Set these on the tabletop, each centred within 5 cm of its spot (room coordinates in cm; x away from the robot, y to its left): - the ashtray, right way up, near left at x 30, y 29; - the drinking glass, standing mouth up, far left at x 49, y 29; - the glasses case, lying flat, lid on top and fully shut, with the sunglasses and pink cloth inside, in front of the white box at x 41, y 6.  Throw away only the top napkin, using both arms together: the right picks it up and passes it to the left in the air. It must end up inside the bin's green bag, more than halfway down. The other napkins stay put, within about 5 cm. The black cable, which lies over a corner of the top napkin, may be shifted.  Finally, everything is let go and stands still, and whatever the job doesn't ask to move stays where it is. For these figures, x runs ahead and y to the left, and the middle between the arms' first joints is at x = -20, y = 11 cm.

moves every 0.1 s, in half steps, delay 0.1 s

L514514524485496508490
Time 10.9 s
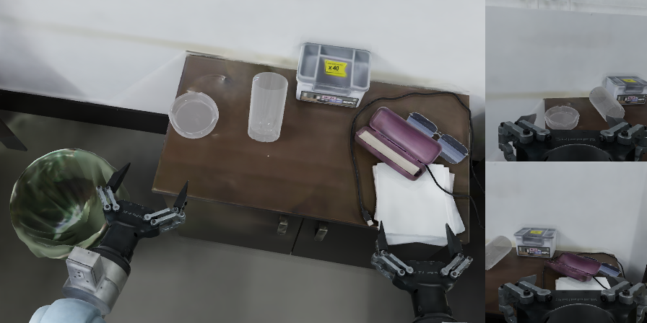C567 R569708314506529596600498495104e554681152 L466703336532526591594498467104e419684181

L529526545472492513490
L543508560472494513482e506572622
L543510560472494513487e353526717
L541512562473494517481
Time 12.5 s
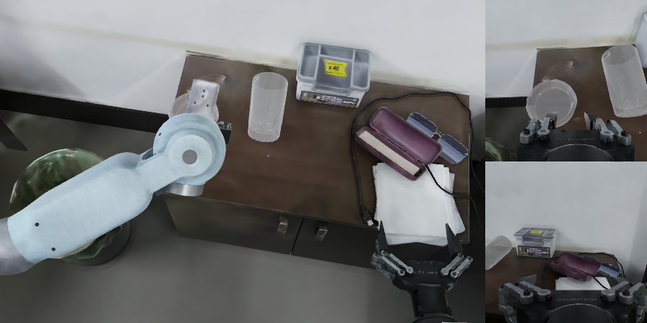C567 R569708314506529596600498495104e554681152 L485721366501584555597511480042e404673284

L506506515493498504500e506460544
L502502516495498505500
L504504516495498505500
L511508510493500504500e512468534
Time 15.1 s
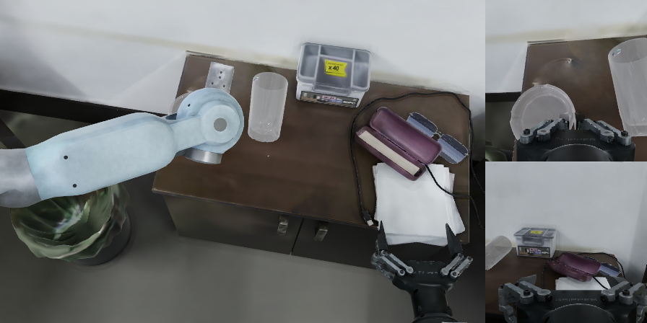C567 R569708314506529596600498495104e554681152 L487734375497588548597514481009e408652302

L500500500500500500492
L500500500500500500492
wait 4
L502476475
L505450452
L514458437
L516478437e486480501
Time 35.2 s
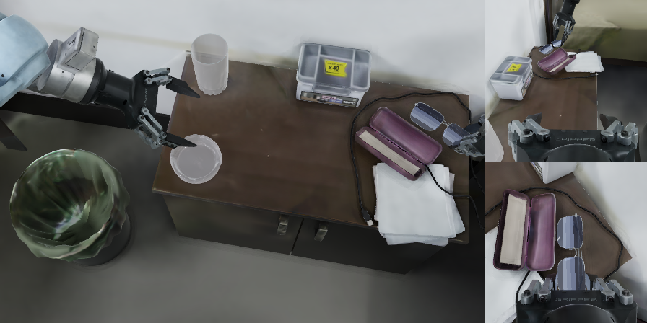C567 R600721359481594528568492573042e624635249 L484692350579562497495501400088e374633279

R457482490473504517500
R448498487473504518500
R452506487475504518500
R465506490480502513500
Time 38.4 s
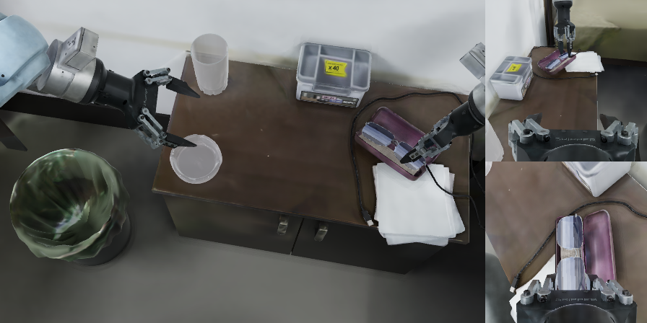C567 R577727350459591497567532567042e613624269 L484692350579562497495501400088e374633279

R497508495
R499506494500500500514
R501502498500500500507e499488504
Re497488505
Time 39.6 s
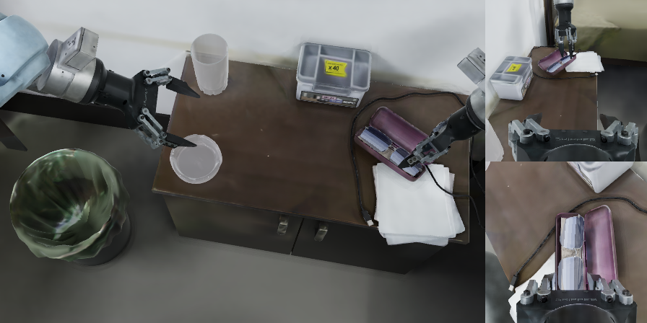C567 R576728349460591496567532567049e613622269 L484692350579562497495501400088e374633279

R507482503
R513466503
R504476518509500494528
R494494526514498491528
R478500520513496495519e499480502
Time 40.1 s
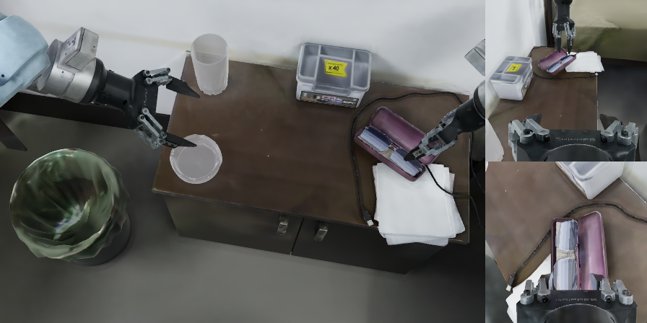C567 R578724352462593501568527568064e614619268 L484692350579562497495501400088e374633279

R486500511508498498505e496474507
R495500505505498495529
R494502510507498494528
R488500511505498497520
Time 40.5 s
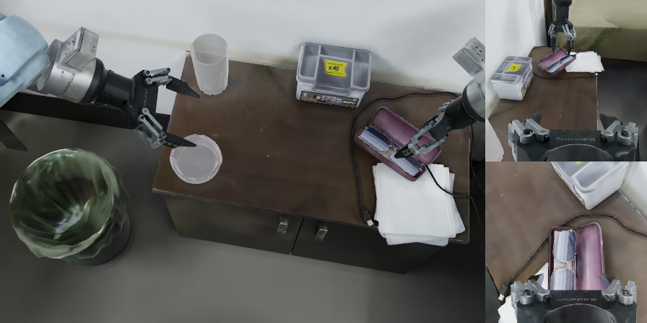C567 R576724355465594506568520571091e613616269 L484692350579562497495501400088e374633279

R490498511505500497506e495482505
R491498512507500496500e494476508
R492500510507496496500
R493502506
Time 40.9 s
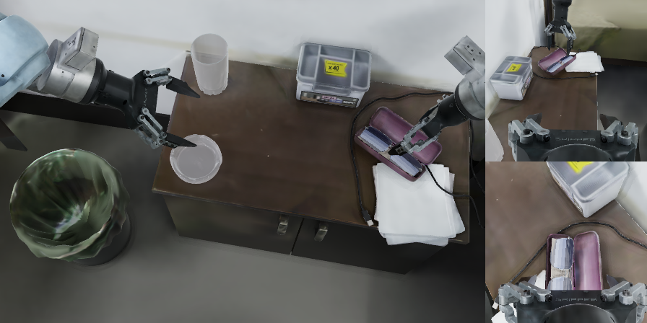C567 R574724358468594511568515572103e613614269 L484692350579562497495501400088e374633279

R494502501
Re497490503
Re499490502
hold
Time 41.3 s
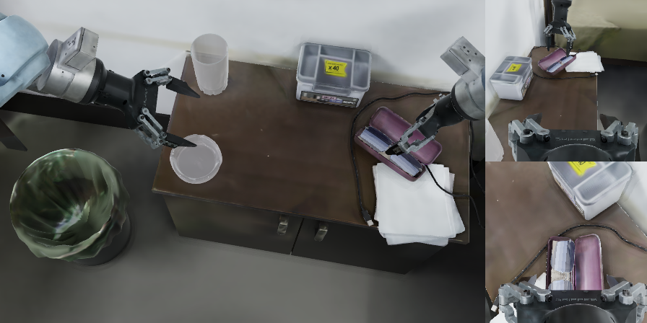C567 R573724358468594511568515572103e612613270 L484692350579562497495501400088e374633279

hold
hold
R500524498497500503500
R500548498492498508500
R498544492491500506500
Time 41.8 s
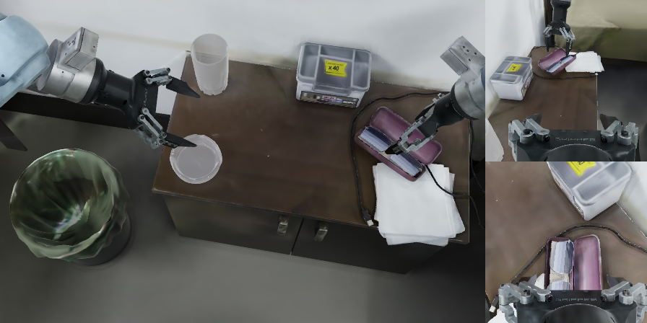C567 R572726359466593510566517573103e611614271 L484692350579562497495501400088e374633279

R504528493494502501500
R499516496501500498500e495492505
R498520499507500494500e500486500
R499518494506498492495
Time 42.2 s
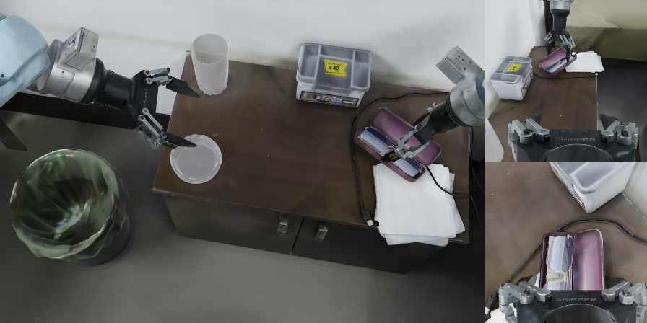C567 R573733358466593509567518572103e609616273 L484692350579562497495501400088e374633279

R499512496507500494495
R498502492517500486492
R493494487524500478492
R475486481526496478492e522460472
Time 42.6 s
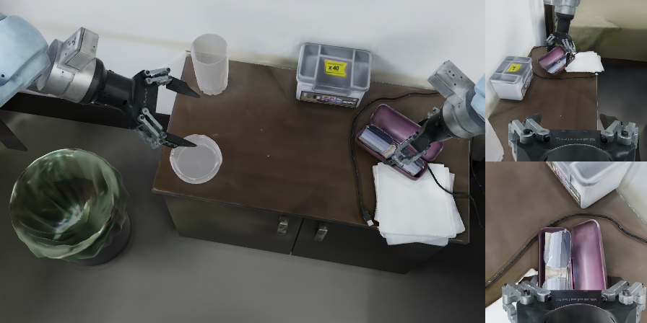C567 R575735358476595520569502572097e612614270 L484692350579562497495501400088e374633279

R473486482526496478492e514462480
R479490478523496476492
R484494475523498476492
R482496475525498476492
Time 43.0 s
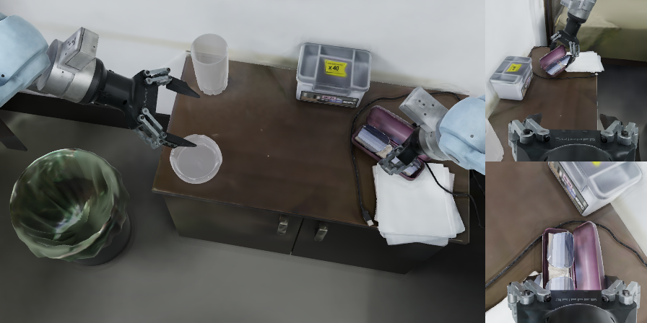C567 R573731358494592539566474570089e616609266 L484692350579562497495501400088e374633279

R478498474524498478492e492488508
R475502473524498478492e481488523
R480500476523496474492
R482504473521496477492
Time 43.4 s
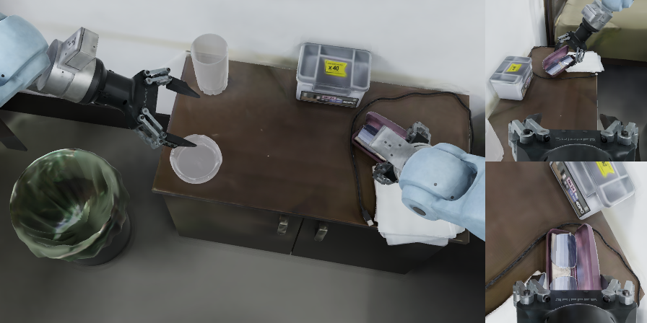C567 R571729356511581558559448562079e614608267 L484692350579562497495501400088e374633279

R482506475520498481492
R485510479510498489492e468496532
R487514480504498493492e462480538
R493504487508500490492
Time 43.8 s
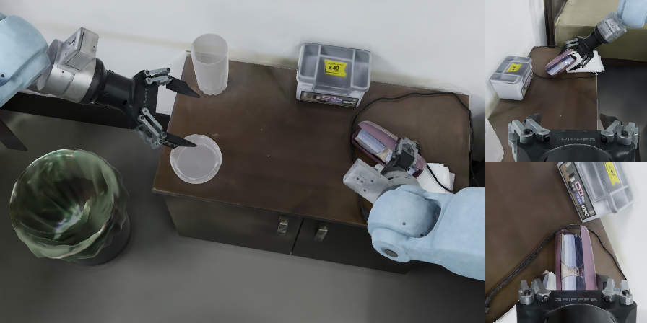C567 R568729353520570569551433554067e610611272 L484692350579562497495501400088e374633279

R492512483504500493492
R490514484501498496492e473496525
R493510489500500498492e478488520
R498508490498500500492
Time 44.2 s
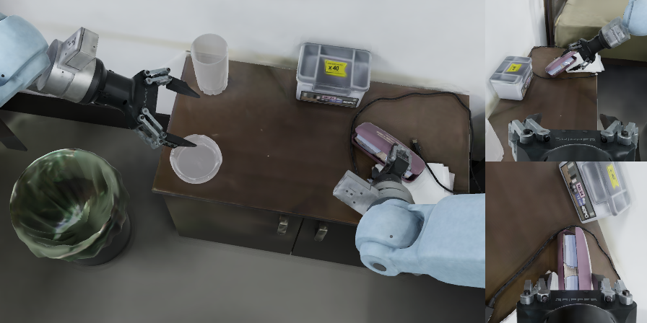C567 R567730352522567571548429551058e606611276 L484692350579562497495501400088e374633279

R500506492498500500492
R500506492498500500492
R501506494498500500492
R501506494498500500492
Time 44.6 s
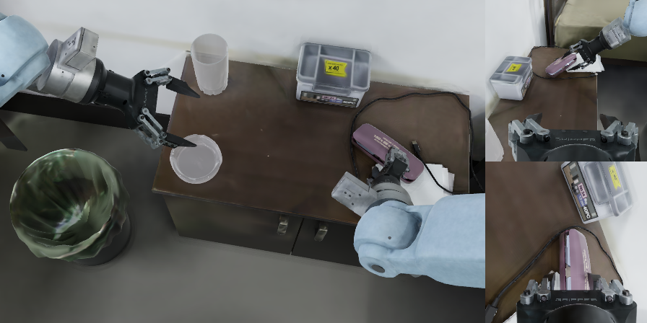C567 R567730351522567571548429552048e605610277 L484692350579562497495501400088e374633279

R501504496500500500492
R501502498500500500492
R501502496498500500494
R499504496
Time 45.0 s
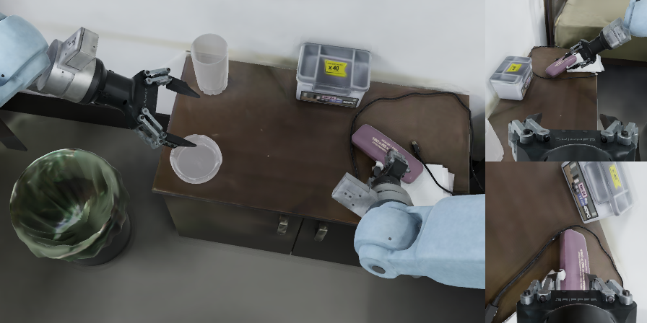C567 R567730351522567571548429552040e605610277 L484692350579562497495501400088e374633279

R499504496
R499504496
R499504496500500500506
R500502498
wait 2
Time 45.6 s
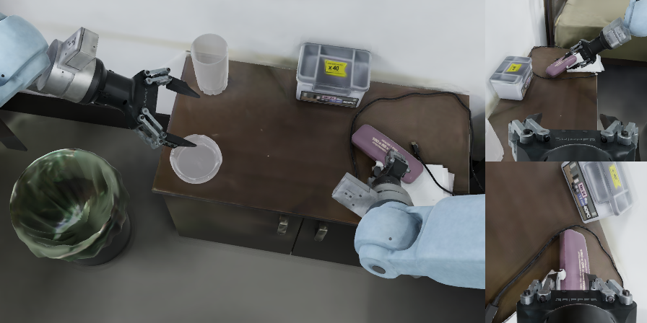C567 R567730351522567571548429551039e605610277 L484692350579562497495501400088e374633279

hold
R503498505493504506518
R506494515486510511518
R511494522480508519529e499446494
R514494524477504524521e501438487
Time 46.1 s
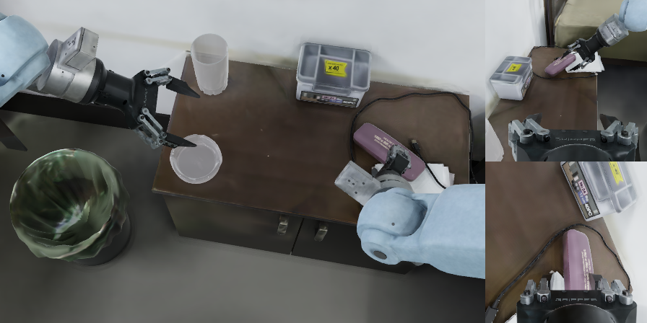C567 R567731352520574564555437555057e606607276 L484692350579562497495501400088e374633279

R516492517487502515513
R514494517487502515507
R510500516479500523500e502470491
R510500518477500526500e499472494
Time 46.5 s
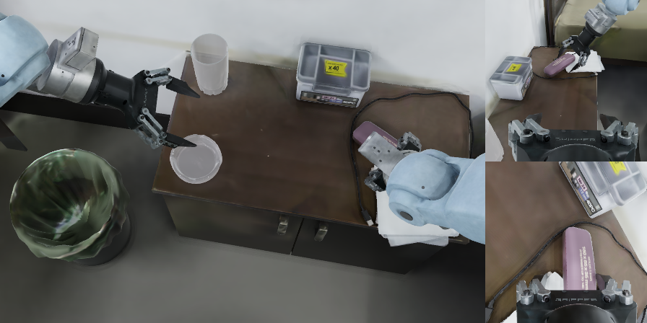C567 R568732353507586551564457564075e607599274 L484692350579562497495501400088e374633279

R511504512475502526500
R508508506473502527489
R504512501473500527493
R506512499485500514486
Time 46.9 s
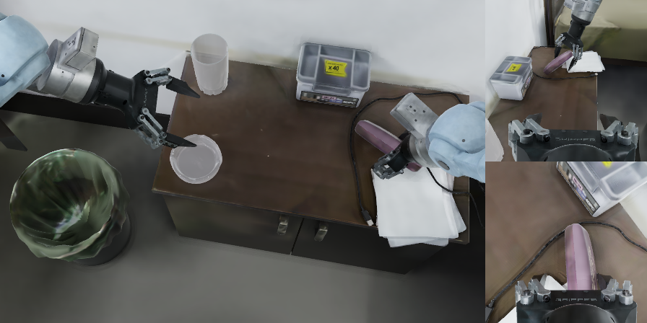C567 R568733353488594532570485570074e607597273 L484692350579562497495501400088e374633279

R516492523502502500486
R505488519505500497486
R504490516506500499486
R503490514504500499486
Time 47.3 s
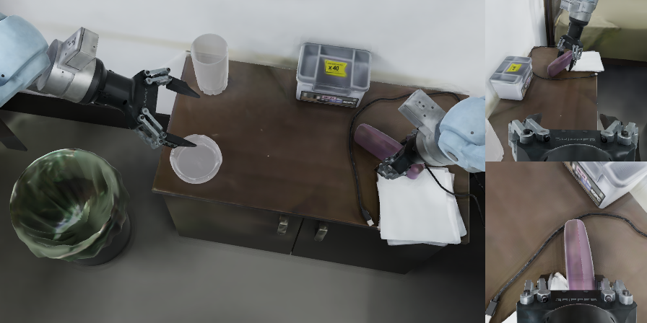C567 R569735352485595528571491570056e606598274 L484692350579562497495501400088e374633279

R504490516504500499486
R503492514504500499488
R502494510502500500492
R501496504
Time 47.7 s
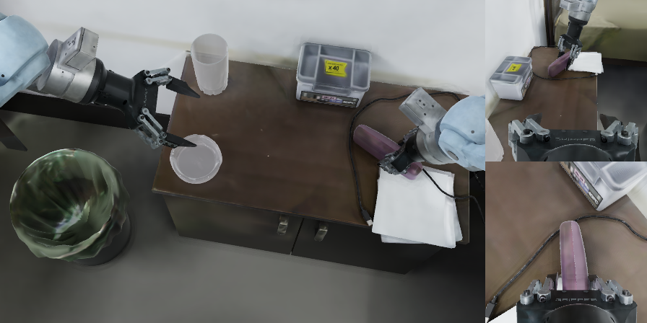C567 R569734353485595529571490570040e606598273 L484692350579562497495501400088e374633279

R501498504
hold
hold
hold
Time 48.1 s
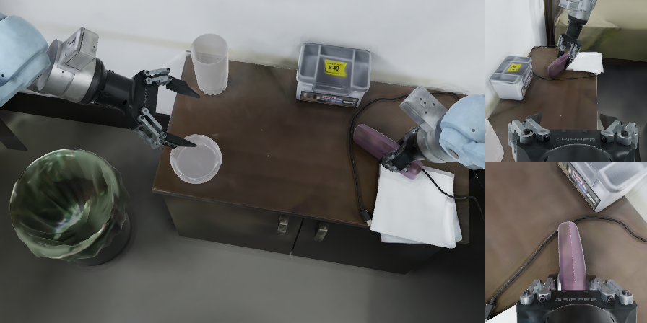C567 R569734354485594529571490570037e606598273 L484692350579562497495501400088e374633279

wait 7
R500492498
R500486498
R500482498
R499484496
R499490496500500500493e492484502
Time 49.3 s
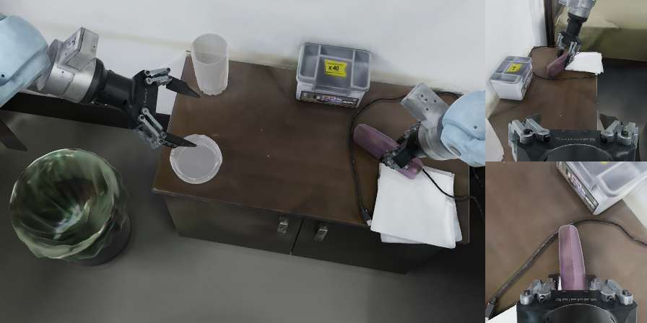C567 R569731354485594530571489570037e606596273 L484692350579562497495501400088e374633279

R499496496500500500493e493488504
R501500496500500498486
R501502496500500500488
R501502498498500500493
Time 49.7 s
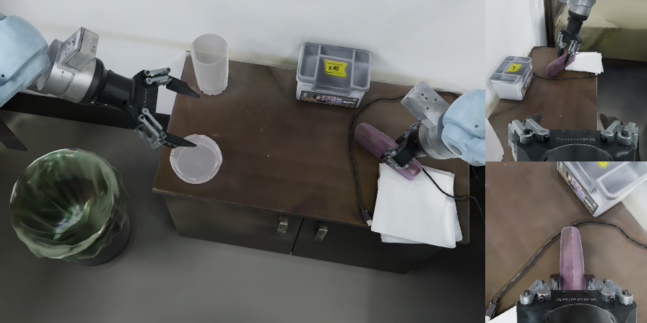C567 R569730354485594530571489570033e606595273 L484692350579562497495501400088e374633279

R501502498498500500493
R502500500500502498493
hold
hold
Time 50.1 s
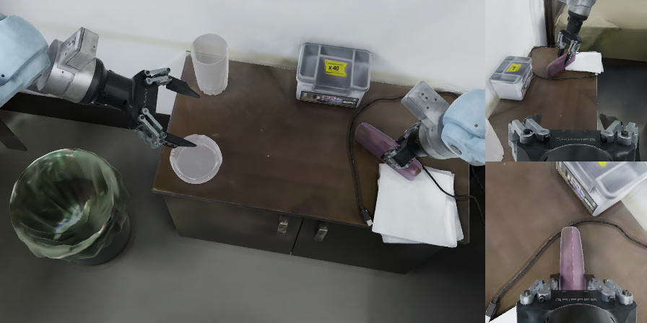C567 R569730354485594530571489570033e606594273 L484692350579562497495501400088e374633279

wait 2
R490472502508492498490
R481444508517482494490
R466458520524478490490
R452488523526476490490
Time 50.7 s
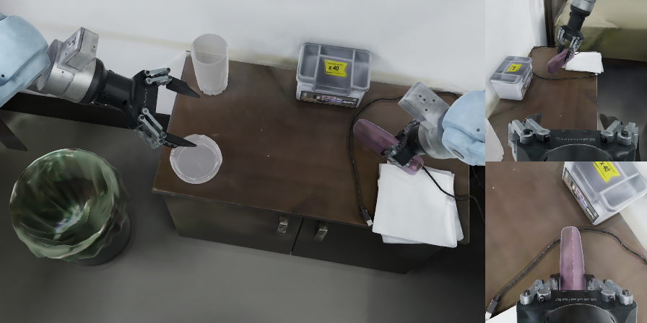C567 R567724356487592536565480574033e606591272 L484692350579562497495501400088e374633279

R444508515522474491490
R446508517522476491490
R447506520524478490490
R447508519522476491490e491526516
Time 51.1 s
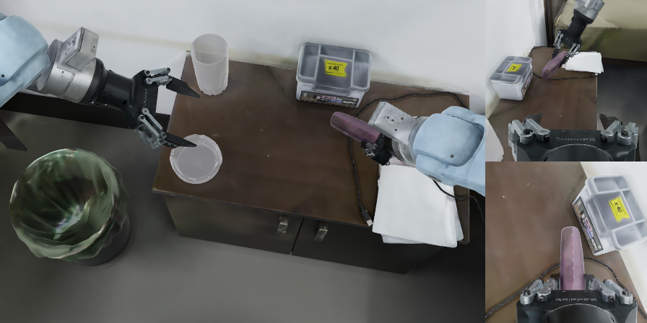C567 R557724361486585551548461579033e603592274 L484692350579562497495501400088e374633279

R446508517522476491490e491528516
R448504522525478492490
R443504521525476492490
R447508520524476490490
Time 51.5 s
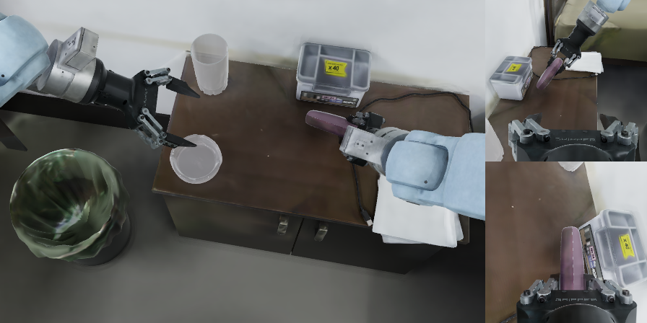C567 R546725365482576562531444577033e600596279 L484692350579562497495501400088e374633279

R453512519522478491490
R459514520521478491490
R475516518513486495490e491532512
R487520515508496498490e497532507
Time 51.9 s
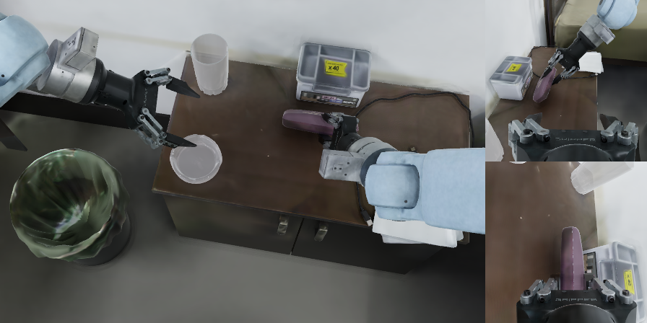C567 R536727369476567570514431571033e594602284 L484692350579562497495501400088e374633279

R493520516506498499490
R491520512504496499490
R494508508504498499514
R498502499500500500511
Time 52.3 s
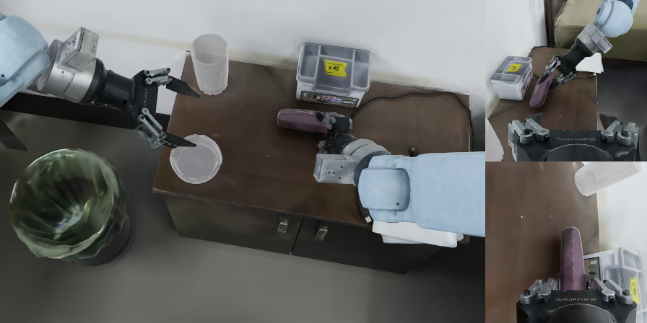C567 R535731372475565572512428569034e593606285 L484692350579562497495501400088e374633279

R498498490500500500516
R497492488500500500509
R498494482500500500510
R498494482500500502506e516502490
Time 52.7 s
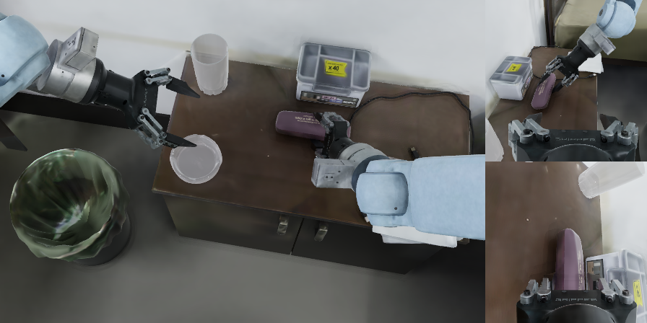C567 R534731369475565571511429569050e593606285 L484692350579562497495501400088e374633279

R498496482e516504490
R497496486498502500505
R495498487496500501505
R495496489
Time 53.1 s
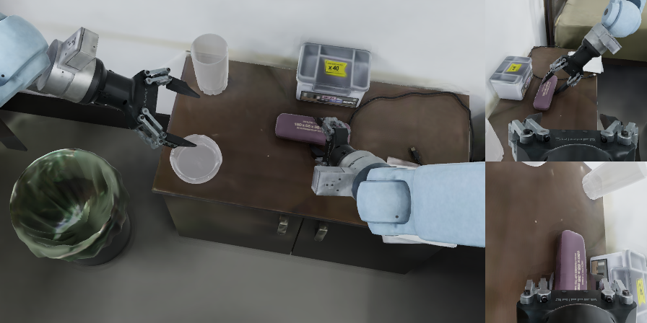C567 R533731365475566571511430570056e595606284 L484692350579562497495501400088e374633279

R498494492499500502500
R498496492488500503510
R499496494481502505510
R500492502488502503507
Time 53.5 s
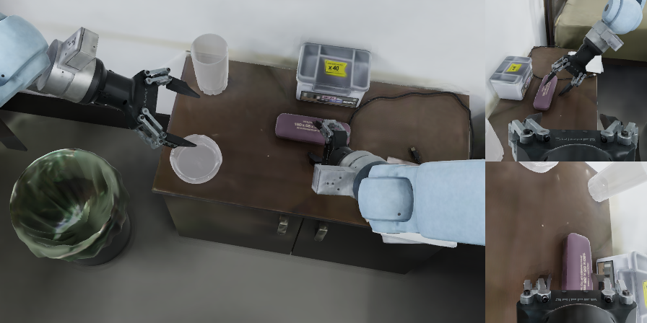C567 R533731362474571565512435575063e596604283 L484692350579562497495501400088e374633279

R499492506
R501496506
R501496504
R501496504
R499498504
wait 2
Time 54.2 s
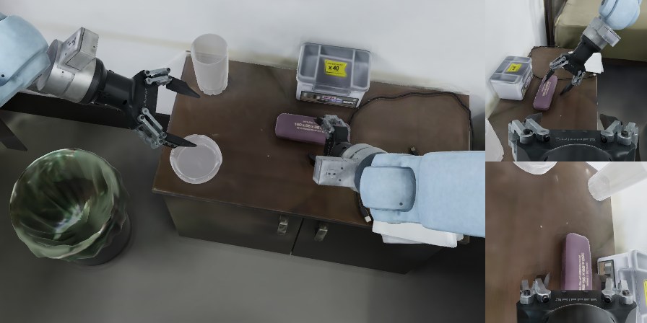C567 R533730363474573563513438577067e596602283 L484692350579562497495501400088e374633279

hold
hold
R510470473495514505500
R520438446492528510500
R520450446491532512500
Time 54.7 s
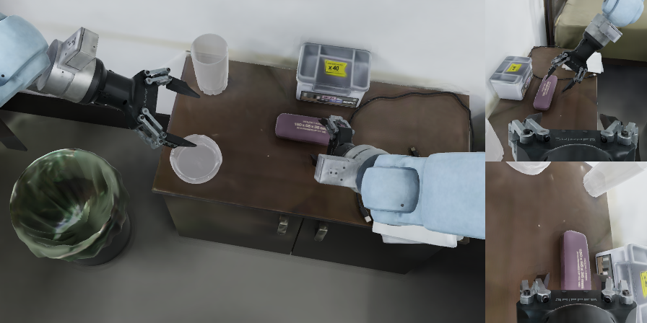C567 R535726360477574564521440577067e598601281 L484692350579562497495501400088e374633279

R516482453489532515500
R524502462489532515505e540522470
R530506462489532513505e538524471
R530508462489532513506
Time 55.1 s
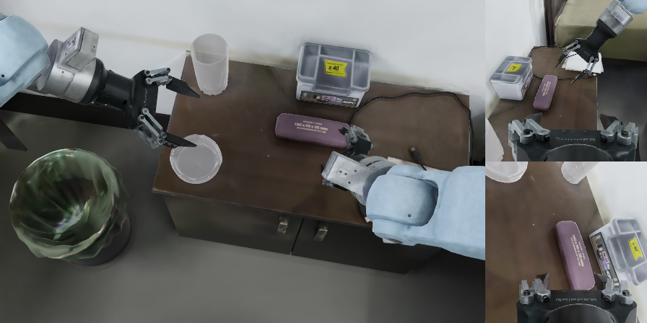C567 R541722352486576563546448572070e607600273 L484692350579562497495501400088e374633279

R528506463491532512500
R531508464489532513500
R530508462489532513500
R533506466491534512505
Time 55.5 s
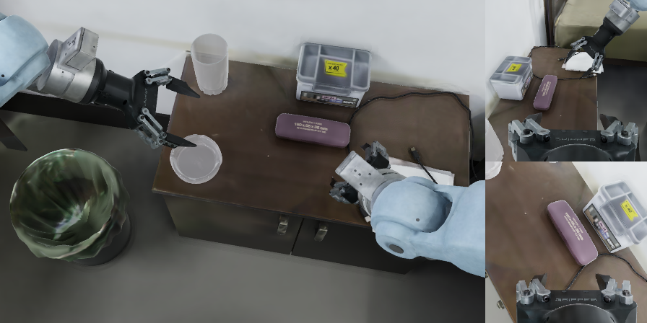C567 R548723345494580560567459562074e613603268 L484692350579562497495501400088e374633279

R530508462489532513505
R529506467489532513506e517502477
R532504468491534512500e515502478
R532504468491532512500
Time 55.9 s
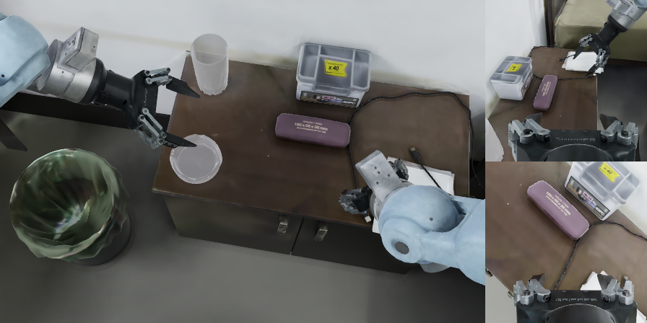C567 R556725338501584554584470545080e618605262 L484692350579562497495501400088e374633279

R532504468491532514500
R534506468491534514505
R533506466489534513505
R531506466489532513505
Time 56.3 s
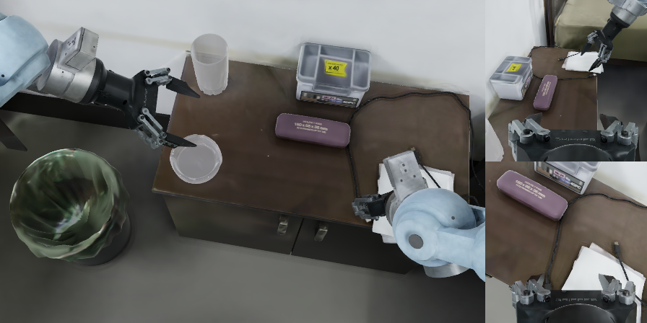C567 R563726331505588547596482523083e622607256 L484692350579562497495501400088e374633279

R532504468491532512500
R534506468491534512500
R532506468491532512500
R532506470491532512505e520518462
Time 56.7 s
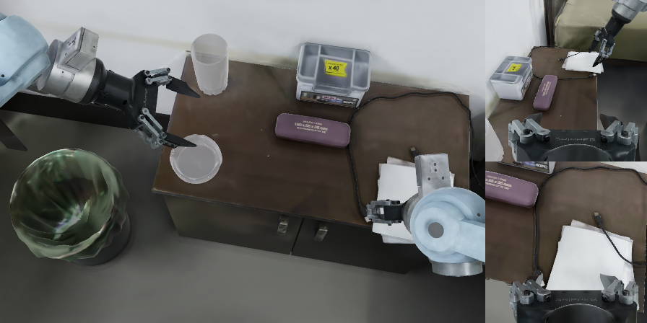C567 R570727325507592538600492500087e625608250 L484692350579562497495501400088e374633279

R531508472491534512505e519520465
R517506486496520507500
R509516496499506502500
R505524495499504502500
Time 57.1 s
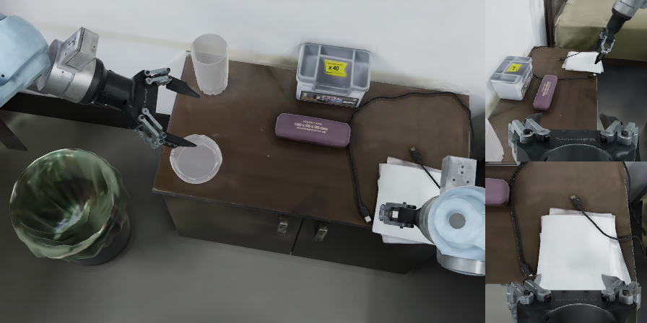C567 R575728320507594532598499482091e628611245 L484692350579562497495501400088e374633279

R507526494
R505522495
R505520495498502500500
R503518495
